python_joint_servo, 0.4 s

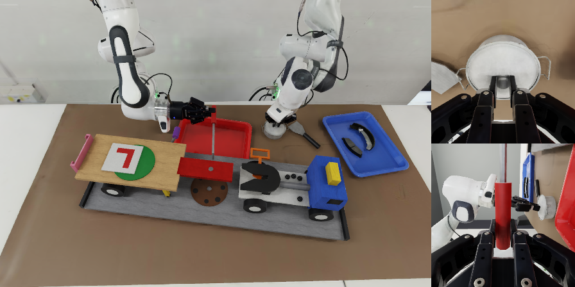R joints 19 -5 -1 -155 111 102 -63, 360 -43 186, 7 100 0, -1 0 -100, 20. L joints -20 -15 -9 -149 -8 122 -15, 317 250 60, -26 2 -97, -8 -100 0, 18. Camera 1029 -78 907, -58 5 -81, 4 100 3
right.servo_j([0.336, -0.087, -0.014, -2.701, 1.933, 1.774, -1.093])
right.gripper.move(0.020)
left.servo_j([-0.351, -0.254, -0.155, -2.601, -0.141, 2.138, -0.260])
left.gripper.move(0.018)

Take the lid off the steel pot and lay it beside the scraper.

right.servo_j([0.335, -0.087, -0.013, -2.701, 1.932, 1.774, -1.093])
right.gripper.move(0.000)
left.servo_j([-0.351, -0.263, -0.154, -2.605, -0.140, 2.135, -0.260])
left.gripper.move(0.000)
